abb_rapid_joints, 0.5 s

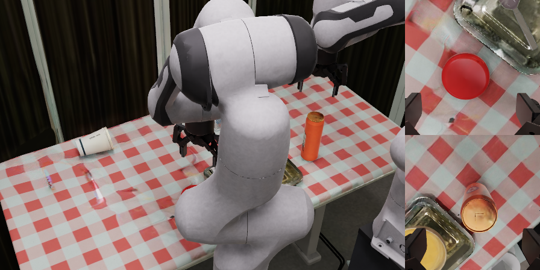R joints 14 -27 -12 -154 -7 127 9, 375 -233 240, 0 -1 -100, -72 -70 1, 85. L joints -26 -12 11 -157 4 146 -11, 375 144 143, 0 0 -100, -80 -60 0, 85. Camera -538 626 1059, 69 -37 -63, -47 -88 0
T_ROB_R: MoveAbsJ [14.3,-27.2,-11.7,-154.0,-6.9,127.1,8.6], vmax, fine, tool0;
T_ROB_R: g_MoveTo 84.7;
T_ROB_L: MoveAbsJ [-26.4,-11.8,11.4,-157.5,4.2,146.0,-10.8], vmax, fine, tool0;
T_ROB_L: g_MoveTo 84.7;

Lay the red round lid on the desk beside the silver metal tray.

T_ROB_R: g_MoveTo 84.6;
T_ROB_L: MoveAbsJ [-26.0,-12.0,11.3,-157.7,4.5,146.1,-10.8], vmax, fine, tool0;
T_ROB_L: g_MoveTo 85.0;
